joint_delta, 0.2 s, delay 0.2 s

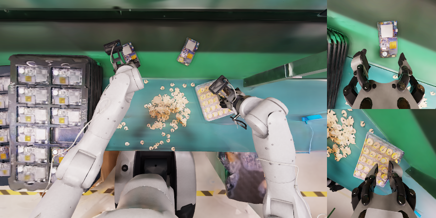R joints -76 -43 79 -101 -46 -28 68, 419 -308 108, 34 26 -90, 71 -70 6, 27. L joints 48 -97 -61 -54 74 47 -53, 562 114 54, 48 20 -86, 36 -93 -1, 83. Camera 367 -63 854, -2 1 -100, 1 -100 -1

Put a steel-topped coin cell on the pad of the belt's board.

R504493492512488497490499 L476446436595519488559499
